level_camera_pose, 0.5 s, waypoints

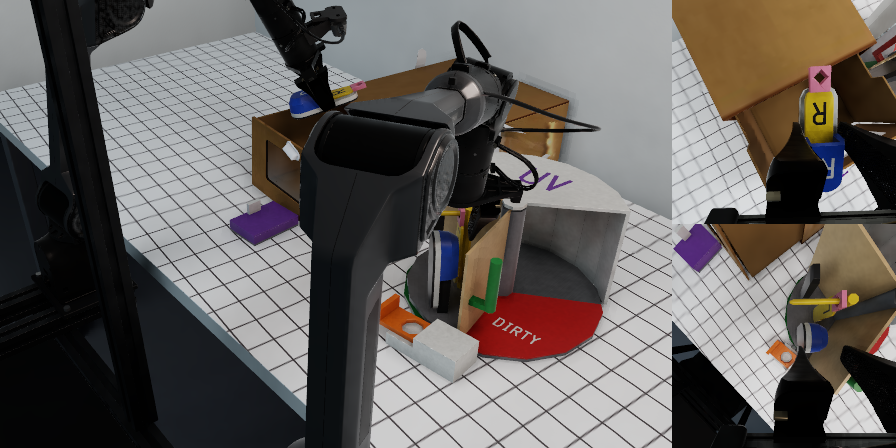R 142 468 740, -1 95 33, 100 2 -2, 46. L -18 437 1095, 45 89 5, 14 -1 -99, 45. Camera 626, 0 53 85, 100 0 0
R535617435499595533600502498046 L496609524545589505514499401045

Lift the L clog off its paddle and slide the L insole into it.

R536618436500594533600501499047 L495610524543590504513498401000
